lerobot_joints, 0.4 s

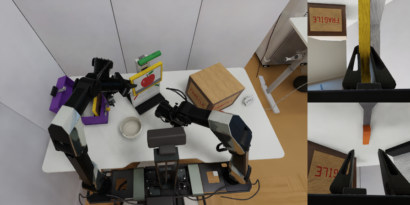R joints 55 113 -91 55 -25 -110, 266 -71 79, 45 -10 -89, 27 96 3, 41. L joints -20 106 -106 45 -28 -152, 376 128 235, 42 -68 -60, 85 53 1, 16. Camera -85 49 829, 52 -1 -86, -5 -100 -2
{"right_j1.pos": 55.2, "right_j2.pos": 112.9, "right_j3.pos": -90.6, "right_j4.pos": 55.2, "right_j5.pos": -25.0, "right_j6.pos": -110.3, "right_grip.pos": 42, "left_j1.pos": -20.1, "left_j2.pos": 105.9, "left_j3.pos": -106.1, "left_j4.pos": 44.7, "left_j5.pos": -27.7, "left_j6.pos": -151.8, "left_grip.pos": 17}

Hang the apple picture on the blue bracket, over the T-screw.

{"right_j1.pos": 54.8, "right_j2.pos": 114.8, "right_j3.pos": -89.5, "right_j4.pos": 53.2, "right_j5.pos": -25.8, "right_j6.pos": -111.6, "right_grip.pos": 43, "left_j1.pos": -20.4, "left_j2.pos": 106.0, "left_j3.pos": -105.9, "left_j4.pos": 44.9, "left_j5.pos": -26.8, "left_j6.pos": -151.9, "left_grip.pos": 0}
